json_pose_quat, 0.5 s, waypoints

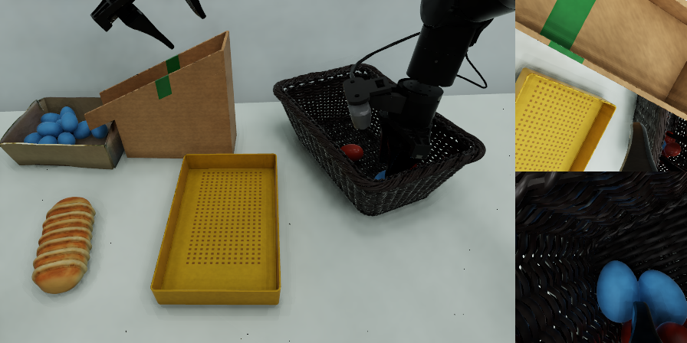R 455 -172 48, -9 11 -99, 99 -7 -10, 39. L 523 121 236, 29 -45 -85, 43 -73 53, 49. Camera 29 13 416, 75 2 -66, 1 -100 -2
{"right": {"position": [0.455, -0.172, 0.048], "rotation": [0.073, -0.732, -0.677, -0.006], "gripper": 0.039}, "left": {"position": [0.523, 0.121, 0.236], "rotation": [0.263, 0.926, 0.258, 0.081], "gripper": 0.049}}

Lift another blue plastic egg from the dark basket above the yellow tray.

{"right": {"position": [0.454, -0.167, 0.032], "rotation": [0.070, -0.726, -0.684, -0.012]}, "left": {"position": [0.516, 0.123, 0.244], "rotation": [0.278, 0.919, 0.268, 0.076], "gripper": 0.050}}
